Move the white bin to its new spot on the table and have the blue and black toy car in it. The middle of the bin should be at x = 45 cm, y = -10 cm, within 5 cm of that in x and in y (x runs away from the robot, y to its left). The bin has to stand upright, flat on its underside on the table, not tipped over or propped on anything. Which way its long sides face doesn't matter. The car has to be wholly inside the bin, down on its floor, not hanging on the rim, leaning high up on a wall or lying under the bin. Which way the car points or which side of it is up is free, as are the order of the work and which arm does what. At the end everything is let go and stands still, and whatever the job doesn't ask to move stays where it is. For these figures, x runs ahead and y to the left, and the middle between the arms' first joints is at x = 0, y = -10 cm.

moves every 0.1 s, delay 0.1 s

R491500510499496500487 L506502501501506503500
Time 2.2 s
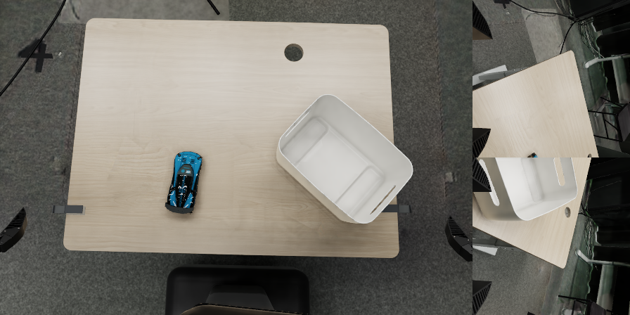C579 R609696268469556577593500538094e577678157 L392697273530560574592504460095e421676159

R481500520498493500487 L513504502502512506500
R468498534498488500476 L521508502503520509500
R459498543497485501482e546498531 L526510502503525512500e476482492
R456500547497483501483e549497541 L528513502503526512500e471481496
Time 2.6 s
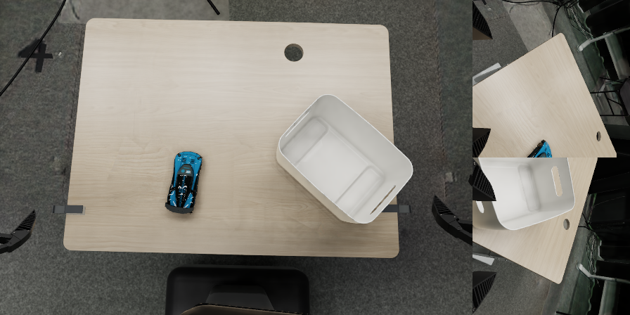C579 R600696278459558571587502549075e585679164 L398698274540560570579516441095e418674159

R456504545496483500490 L529513501503527512500
R458507544496485500494 L528513502503527513500
R460510543497485501500 L528512503504528513500
R469511533498491501500 L529511503504528512500
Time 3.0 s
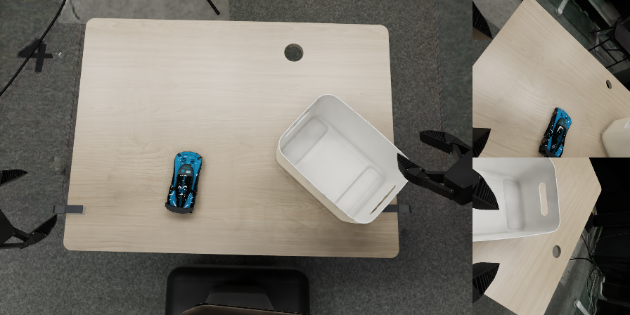C579 R583698297444561556574506567062e602678182 L410703275553565555545533417095e407669161

R479510524499496500500 L528510504504527513500
R489506512 L528510504504527513500
R497502504 L528510504504527513500
L528510504504528513500
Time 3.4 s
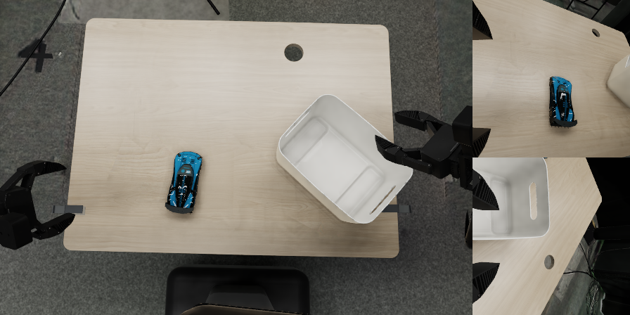C579 R576701305440561552569507572062e605678192 L422707276558573536501544410095e396666170

L528509504505528512500
L528509505505527513500
L528510505504527513500
L529509505504528513500
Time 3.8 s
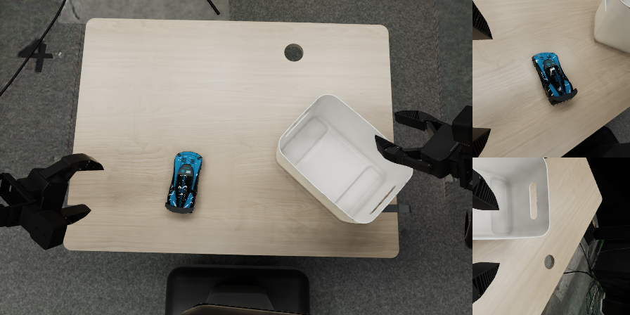C579 R576701305440561552569507572062e605678192 L434711277554582519457546422095e386663185

L527509505505528513500
L527509505505528513500
L527510505505528513500
L527511506505528513500
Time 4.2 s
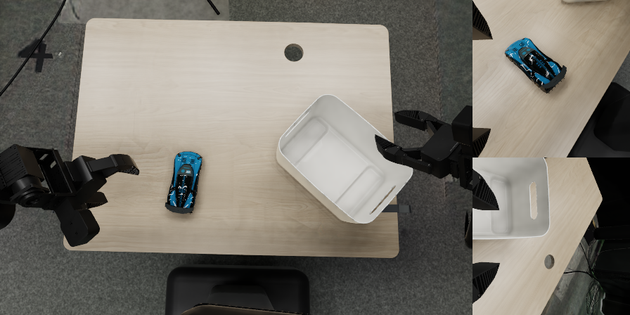C579 R576701305440561552569507572062e605678193 L445715278542591505422539450095e381659205

L527511507505528513500
L528512508505528512500
L528513508505527512500
L530517508505526511500
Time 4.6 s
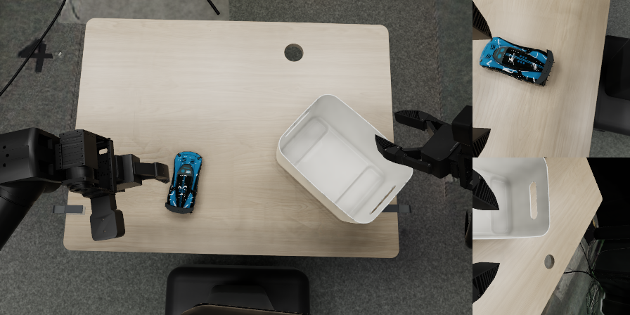C579 R576701305440561552569507572062e605678193 L455721280523597498403523490095e389665224

L533520507505525511500e529505544
L529520506502514507500e520499533
L524517506501505502500
L512510503
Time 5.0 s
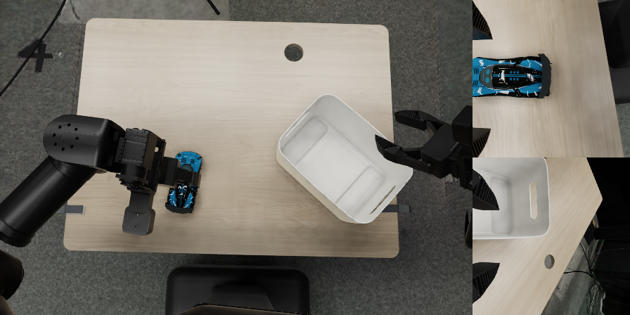C579 R576701305440561552569507572062e605678193 L468729282511599499402511517095e399669238

L504502499
hold
hold
R498513502 L500512501
R496525504 L501524501500499501500
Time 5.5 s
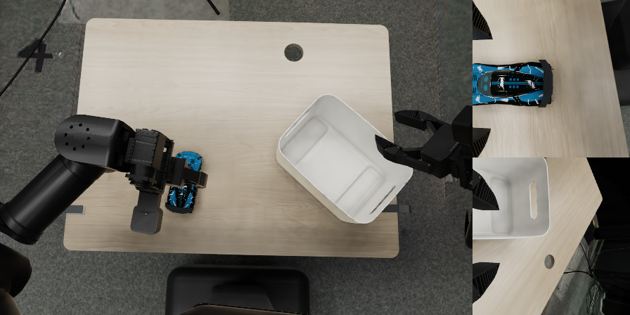C579 R576701306441561552569506572062e604678192 L470732283511599499402511518095e402671239

R494531503499500501483 L502528498
R494531502499500501483 L503527497498499500500
R495525501499501500472 L501521498e503502500
R496518500499500500480 L501516498e501501500
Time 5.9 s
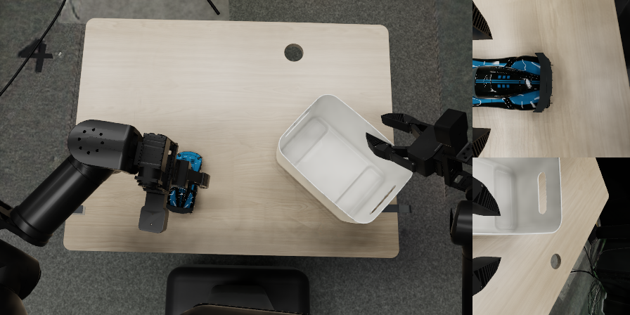C579 R574712308441561552569506572045e602680192 L470742283510599498402510516095e404673238

R497509500500500501460 L499508500500500500460
R499504500500500501466 L500503500500500500460
R499501499500500500479 L500502499500500500460
R499502499 L500502499500500500475
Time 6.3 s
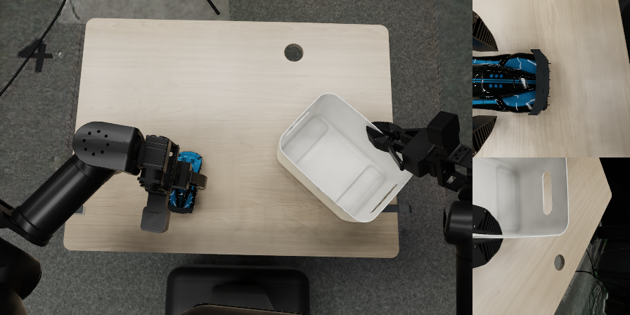C579 R573716308441561552569506572003e601681192 L470745283510599498402511516071e405673239

R499497499 L500496499500500500484
R500493499 L500489499500500500484
R500489499 L501479500500500500484
R499486500 L500472502
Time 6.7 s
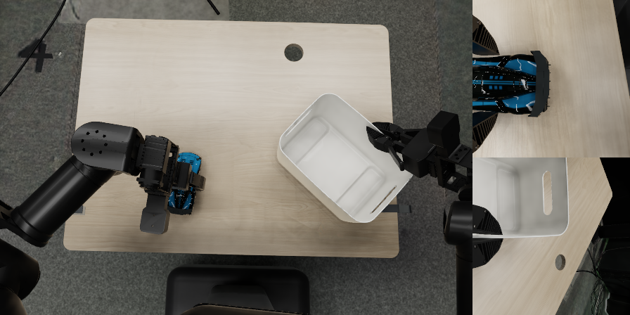C579 R573715308441562552570507571003e601681192 L470742282510599497402510516067e404673238

R498490501 L501481503
R499494501 L501493503
R499496501
R499496501
